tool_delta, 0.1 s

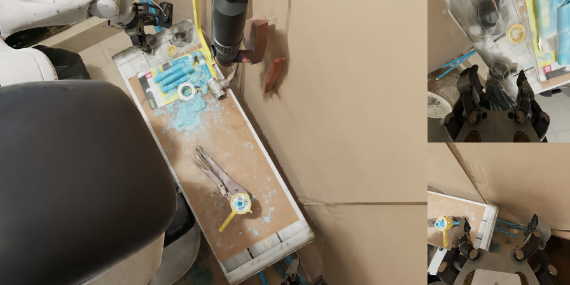R 241 866 -171, 60 57 56, 68 2 -74, 121. L -206 1044 515, 28 96 -1, -1 0 -100, 77. Camera 1070, 0 99 17, 100 0 0

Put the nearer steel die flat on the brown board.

L496500514500500500499
